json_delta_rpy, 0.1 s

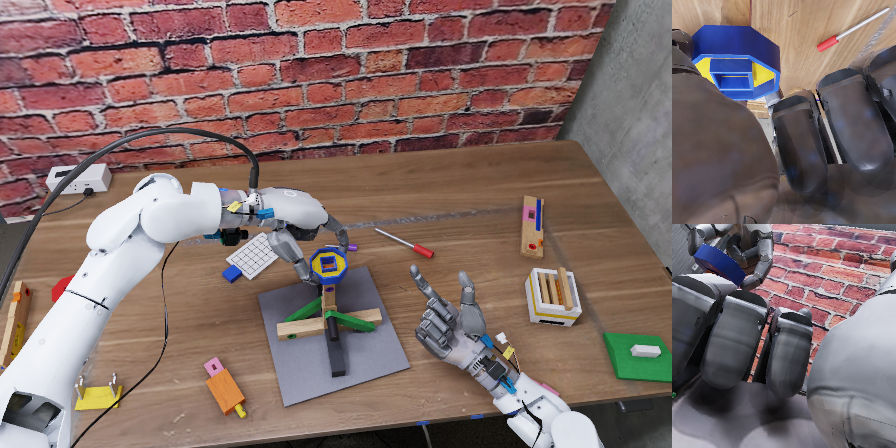R 443 -165 224, 24 36 90, -54 -72 43, 73, tips -68 -124 232, -66 -210 232, -26 -147 132, -5 -150 127, 11 -158 120. L 497 17 228, -18 -17 -97, 71 -70 -1, 60, tips -81 134 218, -80 206 218, -34 149 119, -14 153 120, 4 157 115. Camera 41 66 873, 64 -10 -76, -15 -99 0

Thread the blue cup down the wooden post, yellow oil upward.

{"right": {"grip": 0.81}, "left": {"position": {"x": 0.0, "y": -0.2, "z": -1.5}, "grip": 0.19}}
